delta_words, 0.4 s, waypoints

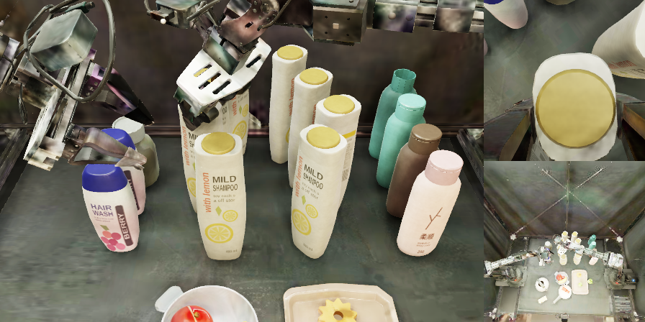R -59 377 526, -42 87 28, 55 0 83, 40. L -121 338 427, 82 57 8, 7 -23 97, 51. Camera 577, 0 66 75, 100 1 0

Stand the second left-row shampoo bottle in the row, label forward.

R right 1 up 2 away 1 tipaway 0 close 40 L up 22 away 5 tipaway 13 ccw 1 tipleft 2 open 1
